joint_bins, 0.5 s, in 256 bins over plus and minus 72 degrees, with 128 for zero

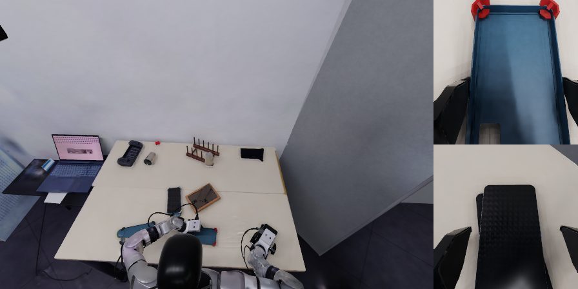R joints 10 -85 33 -34 93 -28 -58, 215 -338 62, 63 -50 -60, -63 -78 0, 81. L joints -60 46 -69 3 -34 20 -43, 251 -8 18, -8 -70 -70, -99 11 1, 79. Camera -101 -68 1036, 70 -3 -71, -2 -100 2

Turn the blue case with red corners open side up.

131 131 123 129 127 131 128 255 128 128 128 128 128 128 128 199
